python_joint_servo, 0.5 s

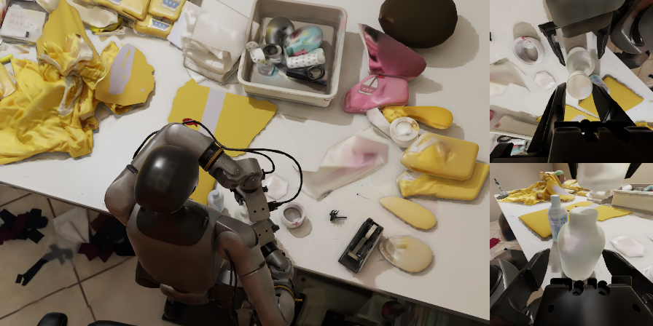R joints 43 -43 13 -13 22 -34 34, 128 -122 48, 63 72 -30, 75 -67 -2, 80. L joints -121 -2 -83 2 -37 54 -69, 154 -120 138, 0 0 -100, -58 82 0, 36. Camera -420 -282 1559, 42 13 -90, 29 -96 0
right.servo_j([0.742, -0.756, 0.223, -0.219, 0.379, -0.599, 0.585])
right.gripper.move(0.080)
left.servo_j([-2.120, -0.042, -1.451, 0.036, -0.653, 0.936, -1.198])
left.gripper.move(0.036)

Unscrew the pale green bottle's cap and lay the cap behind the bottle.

right.servo_j([0.858, -0.821, 0.150, -0.174, 0.494, -0.772, 0.673])
right.gripper.move(0.081)
left.servo_j([-1.848, -0.133, -1.669, 0.413, -0.562, 0.826, -1.117])
left.gripper.move(0.022)
